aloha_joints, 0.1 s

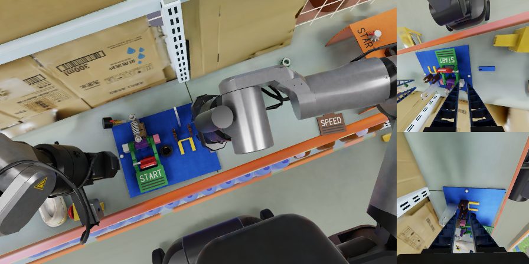R joints -102 -61 81 -120 -89 67 87, 352 -33 93, 20 23 -95, -98 4 -20, 28. L joints -79 85 -62 -117 -69 -73 49, 329 182 102, -3 -30 -95, 15 94 -30, 16. Camera 205 11 846, 18 -6 -98, -33 -94 0
[-1.378, 1.483, -1.082, -2.036, -1.199, -1.281, 0.851, 0.16, -1.782, -1.067, 1.411, -2.088, -1.562, 1.161, 1.512, 0.28]

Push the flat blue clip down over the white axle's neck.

[-1.310, 1.482, -1.041, -2.022, -1.221, -1.286, 1.070, 0.16, -1.782, -1.067, 1.411, -2.088, -1.562, 1.161, 1.512, 0.27]
